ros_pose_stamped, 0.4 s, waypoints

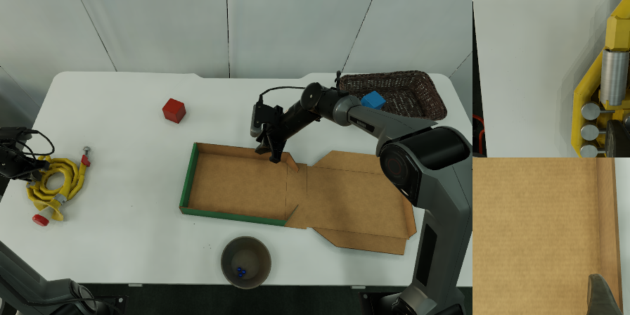R 405 -55 87, 5 49 -87, 99 -13 -2, 29. L 342 563 43, 6 -2 -100, 1 -100 2, 14. Camera -1 17 750, 49 -1 -87, -2 -100 0
right_pose: {position: {x: 0.4055, y: -0.0555, z: 0.0869}, orientation: {x: -0.730, y: -0.634, z: -0.186, w: 0.176}}
right_gripper: {position: 0.0292}
left_pose: {position: {x: 0.3416, y: 0.5633, z: 0.0433}, orientation: {x: 0.999, y: 0.006, z: 0.030, w: 0.010}}
left_gripper: {position: 0.0139}

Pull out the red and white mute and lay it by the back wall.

right_pose: {position: {x: 0.4052, y: -0.0557, z: 0.0874}, orientation: {x: -0.732, y: -0.631, z: -0.184, w: 0.180}}
right_gripper: {position: 0.0302}
left_pose: {position: {x: 0.3376, y: 0.5614, z: 0.0953}, orientation: {x: 0.999, y: 0.008, z: 0.030, w: 0.010}}
left_gripper: {position: 0.0000}
